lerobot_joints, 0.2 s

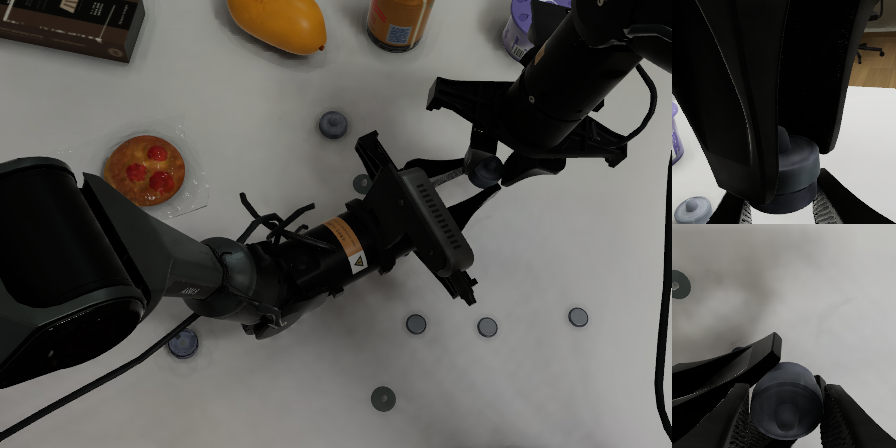R joints 11 101 -64 8 55 21, 312 -208 120, -2 13 -99, -22 -97 -12, 29. L joints -59 144 -73 1 -62 4, 309 -202 92, 52 -85 -7, -86 -52 -5, 26. Camera 3 -6 708, 39 -10 -92, -1 -99 10
{"right_j1.pos": 11.3, "right_j2.pos": 101.4, "right_j3.pos": -64.0, "right_j4.pos": 8.3, "right_j5.pos": 54.9, "right_j6.pos": 21.2, "right_grip.pos": 29, "left_j1.pos": -59.0, "left_j2.pos": 143.7, "left_j3.pos": -73.1, "left_j4.pos": 1.5, "left_j5.pos": -62.3, "left_j6.pos": 4.0, "left_grip.pos": 26}

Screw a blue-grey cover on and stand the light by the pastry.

{"right_j1.pos": 10.3, "right_j2.pos": 101.3, "right_j3.pos": -64.5, "right_j4.pos": 9.5, "right_j5.pos": 55.2, "right_j6.pos": 25.5, "right_grip.pos": 17, "left_j1.pos": -59.0, "left_j2.pos": 143.7, "left_j3.pos": -73.1, "left_j4.pos": 1.4, "left_j5.pos": -62.3, "left_j6.pos": 4.2, "left_grip.pos": 5}
